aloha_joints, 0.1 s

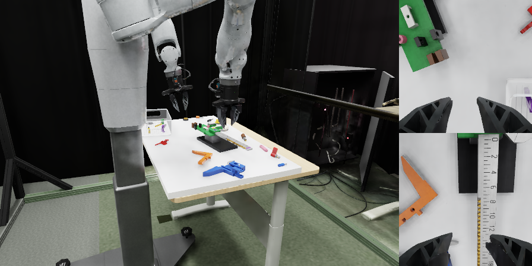R joints 20 -82 -46 -95 71 37 30, 375 -12 131, 0 1 -100, 98 19 0, 38. L joints -57 -58 106 -134 -45 9 -1, 271 289 138, 19 -5 -98, -96 19 -20, 24. Camera -75 -883 422, 33 89 -32, 94 -35 0
[-0.989, -1.014, 1.852, -2.332, -0.777, 0.149, -0.021, 0.31, 0.356, -1.437, -0.806, -1.653, 1.239, 0.651, 0.517, 0.49]

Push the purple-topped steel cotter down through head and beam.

[-1.014, -1.061, 2.089, -2.422, -0.528, 0.189, 0.143, 0.31, 0.359, -1.434, -0.808, -1.655, 1.239, 0.654, 0.518, 0.49]
